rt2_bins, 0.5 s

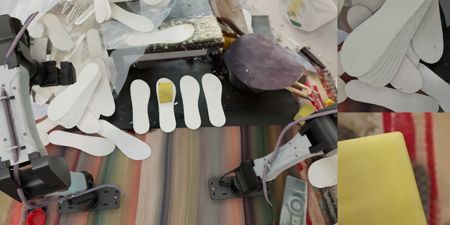R 131 -627 52, 42 -5 -90, -7 -100 2, 82. L 276 296 312, 46 -1 -89, 3 -100 2, 93. Camera -202 -1 893, 50 -4 -86, -9 -100 -1

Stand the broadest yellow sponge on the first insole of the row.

0 131 128 122 127 128 128 31 128 128 128 128 128 128 0
